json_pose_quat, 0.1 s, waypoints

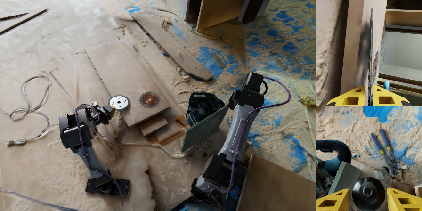R 325 -355 270, 47 -28 -84, -50 -87 1, 35. L 389 258 71, 80 -54 -25, 23 -10 97, 3. Camera -166 -29 956, 56 4 -83, 8 -100 1
{"right": {"position": [0.325, -0.355, 0.270], "rotation": [0.080, 0.927, -0.243, 0.274], "gripper": 0.035}, "left": {"position": [0.389, 0.258, 0.071], "rotation": [0.549, 0.689, 0.388, 0.273], "gripper": 0.003}}

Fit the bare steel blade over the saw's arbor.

{"right": {"rotation": [0.078, 0.927, -0.238, 0.279], "gripper": 0.030}, "left": {"position": [0.394, 0.265, 0.078], "rotation": [0.537, 0.689, 0.390, 0.291], "gripper": 0.000}}
